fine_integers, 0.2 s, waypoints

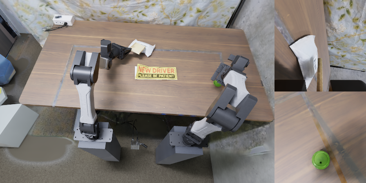R 310 -437 81, 54 -32 -78, -52 -86 0, 66. L 526 88 83, 79 -53 -30, 26 -15 95, 5. Camera -177 20 850, 47 1 -88, 5 -100 1
31026,-43747,8061,27021,-7547,9516,6648,52551,8806,8273,16886,9268,6499,467

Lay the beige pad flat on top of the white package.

31032,-43741,8074,27022,-7546,9518,6768,53471,8725,10197,16216,8993,6961,0
